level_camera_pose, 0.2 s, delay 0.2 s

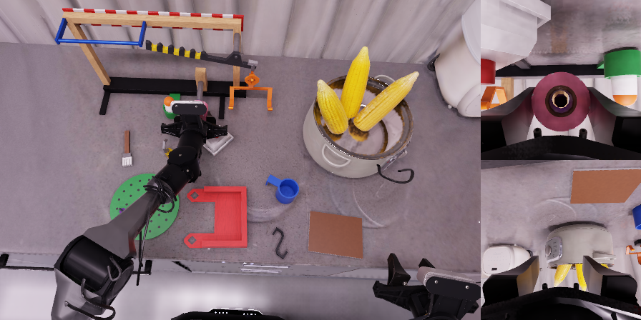R 331 604 55, 12 59 80, -99 -1 15, 54. L -100 711 443, 1 50 86, -100 -2 2, 52. Camera 772, 2 91 40, 100 -2 0
R583651264512559580401499515054 L475678361501550586400498502052

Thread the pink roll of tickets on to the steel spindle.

R583651264512559580401499516054 L475677364501550586400498502011
